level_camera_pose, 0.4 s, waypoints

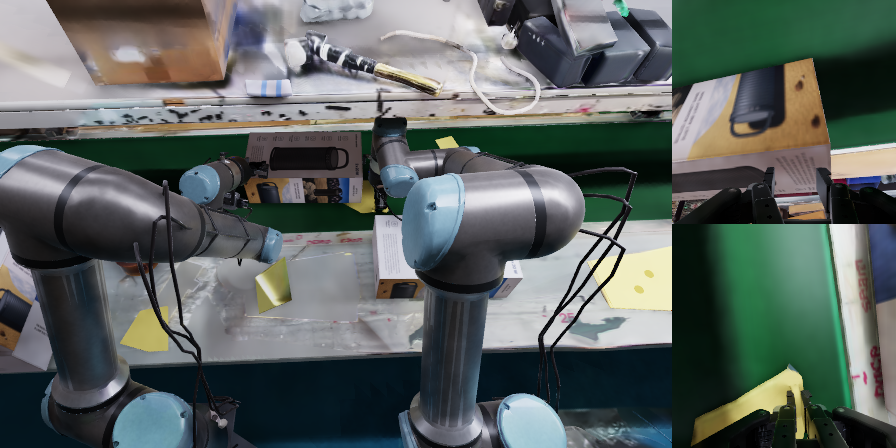R 121 950 698, 0 100 -1, -6 -1 -100, 9. L -223 848 769, 19 61 76, -97 0 25, 44. Camera 972, 0 83 56, 100 0 0
R530738424500600499494499400009 L444712442519561576403500525044

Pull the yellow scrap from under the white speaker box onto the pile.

R525734420499600499462499408000
